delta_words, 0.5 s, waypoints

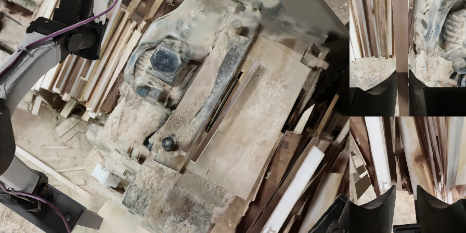R 308 879 39, 31 86 41, 79 0 -61, 29. L -196 959 468, 18 86 47, 93 0 -36, 14. Camera 1392, 0 96 29, 100 0 0

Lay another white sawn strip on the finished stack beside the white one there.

R right 0 tipaway 0 open 1 L left 98 down 38 away 74 tipaway 4 cw 1 tipright 1 close 14
